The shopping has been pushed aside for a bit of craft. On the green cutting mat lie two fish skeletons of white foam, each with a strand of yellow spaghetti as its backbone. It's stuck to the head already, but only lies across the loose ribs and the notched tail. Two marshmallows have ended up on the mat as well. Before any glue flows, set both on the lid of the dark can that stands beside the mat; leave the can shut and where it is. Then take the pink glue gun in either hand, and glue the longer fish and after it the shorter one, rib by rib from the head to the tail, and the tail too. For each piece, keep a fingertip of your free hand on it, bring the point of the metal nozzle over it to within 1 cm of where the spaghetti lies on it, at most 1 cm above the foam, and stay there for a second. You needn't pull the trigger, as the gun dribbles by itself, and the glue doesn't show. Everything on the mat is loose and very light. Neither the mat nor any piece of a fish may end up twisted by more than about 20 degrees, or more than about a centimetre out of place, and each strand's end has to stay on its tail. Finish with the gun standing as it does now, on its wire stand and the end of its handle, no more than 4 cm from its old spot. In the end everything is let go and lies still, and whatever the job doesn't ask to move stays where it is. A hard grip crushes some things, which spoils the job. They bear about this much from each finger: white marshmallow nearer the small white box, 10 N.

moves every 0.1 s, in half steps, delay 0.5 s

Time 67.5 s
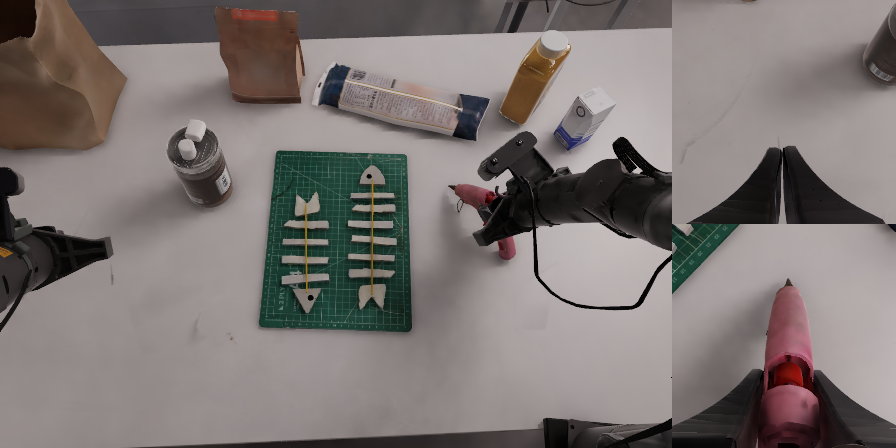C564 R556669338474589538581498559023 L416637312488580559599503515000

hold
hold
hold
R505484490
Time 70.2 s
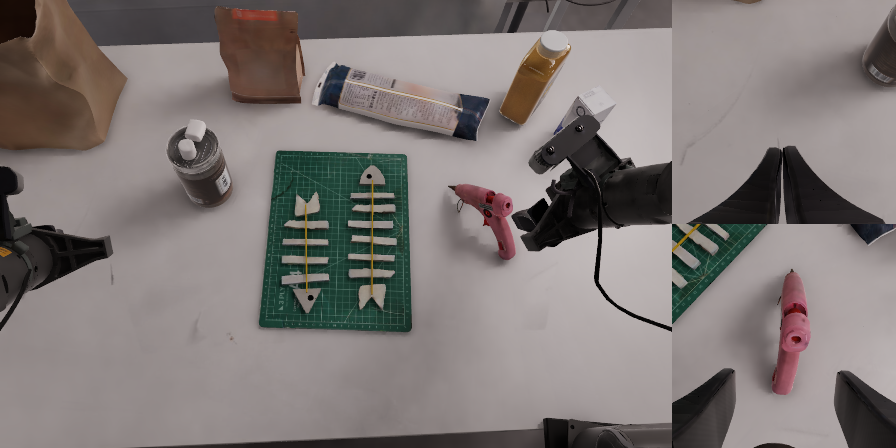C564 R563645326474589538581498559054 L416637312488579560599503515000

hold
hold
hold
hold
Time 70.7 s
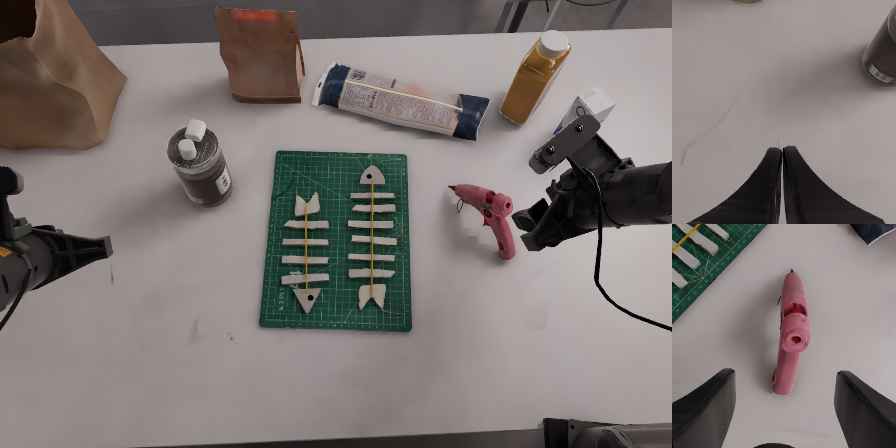C564 R563645326474589538581498559054 L416637312488579560599503515000

done
